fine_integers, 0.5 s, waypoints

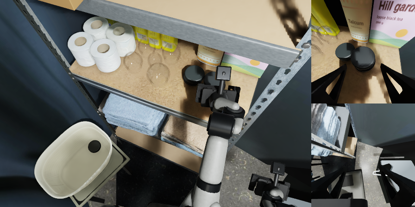R 359 -287 -219, 56 -7 -83, -13 -99 0, 89. L 594 -38 75, 84 1 -55, 1 -100 -1, 89. Base. Camera 169 68 743, 45 13 -88, 14 -99 -7
35880,-28681,-21893,29605,-1996,9095,8926,59434,-3751,7514,-27543,-24,-14885,8855,0,0,0

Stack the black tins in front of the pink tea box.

35887,-28681,-21900,29593,-1999,9091,8911,62701,-3827,1478,-27565,-40,-14959,8999,-2,0,0
